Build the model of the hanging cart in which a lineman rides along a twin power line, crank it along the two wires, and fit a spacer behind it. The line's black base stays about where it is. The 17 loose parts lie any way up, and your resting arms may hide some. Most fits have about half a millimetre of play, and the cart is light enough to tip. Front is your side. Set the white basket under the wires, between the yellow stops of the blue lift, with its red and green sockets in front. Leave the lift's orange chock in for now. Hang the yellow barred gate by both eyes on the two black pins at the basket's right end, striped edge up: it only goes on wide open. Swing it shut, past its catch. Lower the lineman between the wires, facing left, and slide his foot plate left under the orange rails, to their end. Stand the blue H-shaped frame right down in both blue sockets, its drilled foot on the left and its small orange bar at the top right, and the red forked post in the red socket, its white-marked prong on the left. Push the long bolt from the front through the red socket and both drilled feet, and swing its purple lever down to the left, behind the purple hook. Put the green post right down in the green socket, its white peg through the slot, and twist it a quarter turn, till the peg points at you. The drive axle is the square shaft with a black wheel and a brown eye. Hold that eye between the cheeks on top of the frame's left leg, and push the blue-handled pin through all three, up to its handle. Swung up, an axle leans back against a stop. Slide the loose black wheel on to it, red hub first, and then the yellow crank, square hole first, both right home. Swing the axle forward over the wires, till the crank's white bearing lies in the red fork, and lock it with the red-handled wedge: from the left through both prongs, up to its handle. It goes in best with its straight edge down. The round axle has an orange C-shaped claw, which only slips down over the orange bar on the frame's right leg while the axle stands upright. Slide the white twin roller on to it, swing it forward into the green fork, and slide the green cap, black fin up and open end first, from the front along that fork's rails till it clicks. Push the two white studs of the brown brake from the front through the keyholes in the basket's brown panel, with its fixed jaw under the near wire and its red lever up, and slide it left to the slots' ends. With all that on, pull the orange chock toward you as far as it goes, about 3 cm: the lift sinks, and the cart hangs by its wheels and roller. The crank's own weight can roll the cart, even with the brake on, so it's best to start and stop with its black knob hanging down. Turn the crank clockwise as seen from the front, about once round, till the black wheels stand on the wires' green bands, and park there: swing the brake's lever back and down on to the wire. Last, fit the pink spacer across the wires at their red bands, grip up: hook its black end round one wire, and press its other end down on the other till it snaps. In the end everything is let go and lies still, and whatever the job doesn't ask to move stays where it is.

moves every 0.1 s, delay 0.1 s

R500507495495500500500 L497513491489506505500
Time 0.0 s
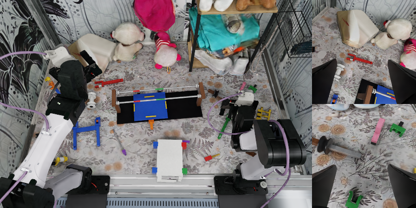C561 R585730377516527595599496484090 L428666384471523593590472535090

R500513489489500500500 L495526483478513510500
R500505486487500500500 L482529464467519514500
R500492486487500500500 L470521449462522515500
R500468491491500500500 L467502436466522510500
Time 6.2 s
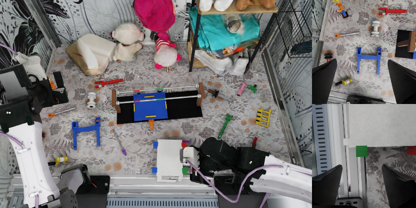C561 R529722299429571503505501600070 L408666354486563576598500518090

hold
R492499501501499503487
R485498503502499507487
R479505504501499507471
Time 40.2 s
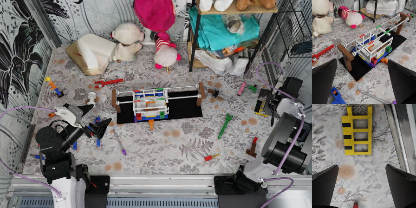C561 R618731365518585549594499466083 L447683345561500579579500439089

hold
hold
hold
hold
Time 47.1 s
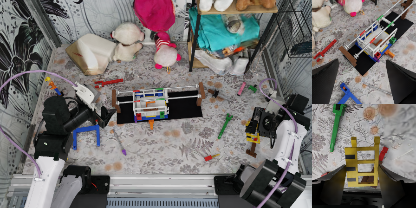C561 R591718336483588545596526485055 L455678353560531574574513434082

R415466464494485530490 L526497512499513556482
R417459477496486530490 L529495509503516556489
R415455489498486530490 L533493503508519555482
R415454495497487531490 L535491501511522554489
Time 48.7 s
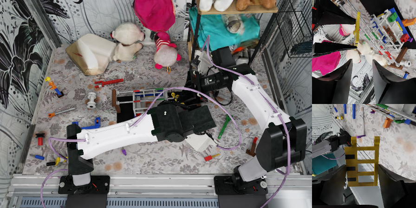C561 R520687356417556507556580524055 L516678340520578559439557445034

R501493493498497505490 L513492499508506509500
R501493493498497504490 L511493500507505508500
R501493493498497504490 L507492501506503506500
R501493493499497504490 L505492501506502505500
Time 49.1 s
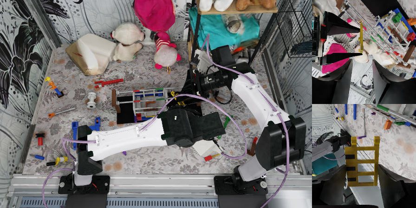C561 R520687356417555507555580524055 L521678339519577561432555452034

R501495494498498504490 L502492501505501504500
R501497495499498503490 L500493502505501503500
R500498496 L499493502504501502500
R500500497 L499493502504500502500
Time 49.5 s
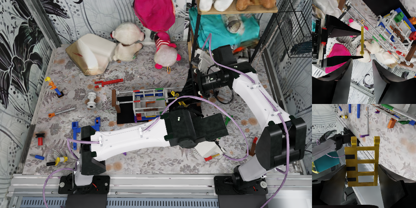C561 R520685355415552505552582524055 L522677339518577562430554453034

R500501498 L499493502504500502500
L499493502504500502500
L500494501503500501500
L500496500
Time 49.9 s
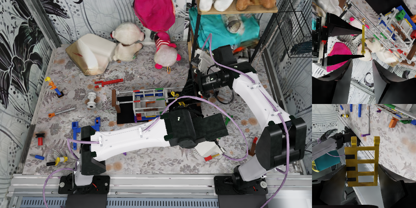C561 R520685355414552504551583524055 L522676339518576563429554455034

hold
hold
hold
hold
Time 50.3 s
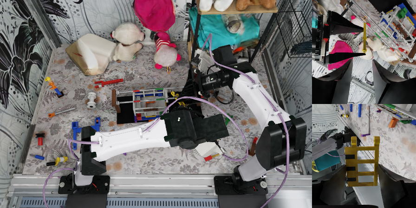C561 R520685355414552504551583524055 L522676339517575564429554456034

hold
hold
hold
hold
hold
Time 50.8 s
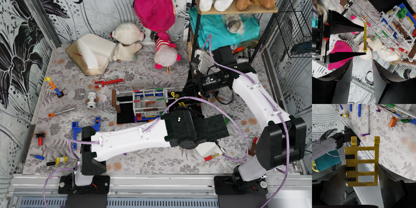C561 R520686354415552504551583524055 L522676339517575564429554456034

hold
L503503503500500498500
L506505507499500496500
L507512512499500496489
L507519515498500496489
L502524516498500499493
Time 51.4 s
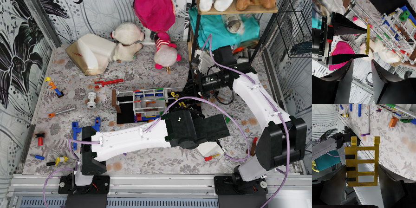C561 R520685354415552504551583524055 L524677340519574565430556456028

L499521517498499499500
L499513512
L499508508498500498500
L499504505498500498500
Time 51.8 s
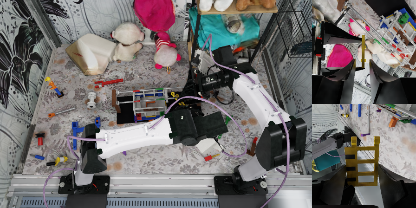C561 R520685354414552504551583524055 L524683344516575564429554455024

L498502504
L498502503
L498502503
L498502503
L498502503
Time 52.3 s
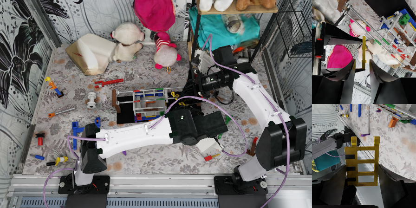C561 R520685355415552504551582524055 L524683345517575564429554455024

L498502502498500498476
L498502501499500499476
L498499499499500499485
L499497499
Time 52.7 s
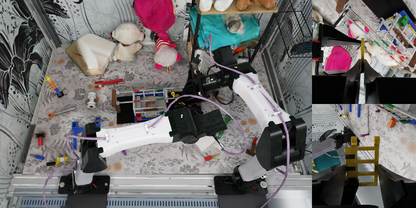C561 R520686355415552504551582524055 L524685346517576563429554454005

L499497499
L499497499
L499497499
L499497499
L499498499
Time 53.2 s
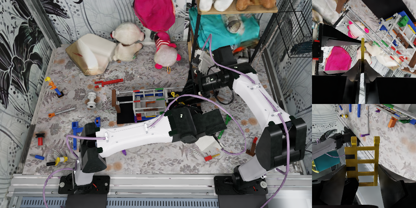C561 R520686355415552504552582524055 L524685345517576563430554454004

L499498499
L499498499
L499498499
L499498499
L499498500
L499498500
L499498500
L499498500
L499498500
L499498500
R500499500500500500515
R500499500500500500515
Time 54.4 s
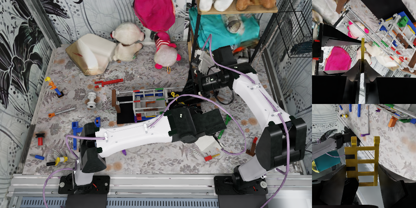C561 R520686354415552504552582523055 L524685345518576562430554454005

R500499500500500500515
hold
L502502501
L503503501
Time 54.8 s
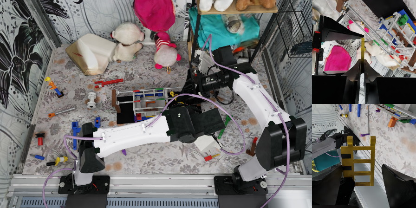C561 R520686354415552504551582524069 L523683345518576562430554454005

L503503501
R503498495497500499500 L502503501
R506496491495499499500 L502503501
R513489489495499499500 L502503501
R519482491496499499500 L502503501
R520478497499500500500 L502503501
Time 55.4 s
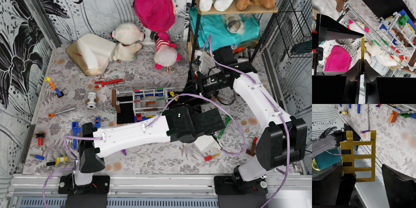C561 R522685353416554502553582522069 L523683345518576562430554454005

R519477500500500501500 L502503501
R513484501500500502500 L502503501
R509489503500499502500 L502503501
R504496502 L502503501
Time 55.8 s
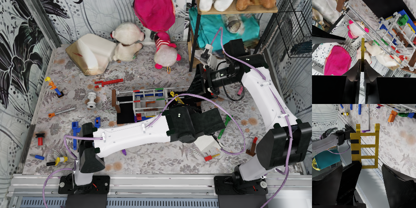C561 R527678354416553505553581524069 L523683345518576563430555454005

R502499502 L501503500
R501502502 L501503500
R500503502497500501500 L501503500
R500503503497500501500 L500503500
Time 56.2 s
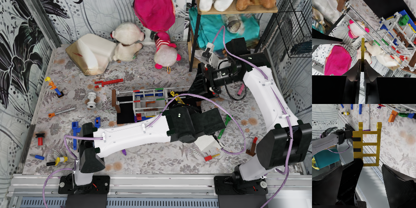C561 R528676353415553505553581526069 L523683345518576563430555454005

R500503503497500501500
R500502503497500501500
R501501502
hold
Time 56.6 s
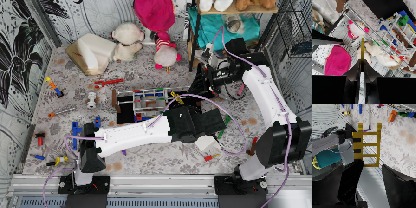C561 R528677354415553504552582524069 L523684345518576563430554454005

hold
hold
hold
hold
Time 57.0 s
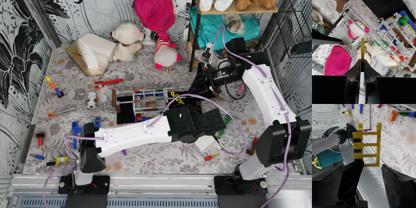C561 R528677354415552504552582523069 L523684345518576563430554454005

R512504500504505493500 L495510498498502507496
R523508500506509486500 L491521495495504515496
R550506496514518476500 L489544494490507527496
R572502490520525468500 L488566492486510538496
R588498483524529463500 L496576495484510538496
R594496480526531461500 L501574497484510533496
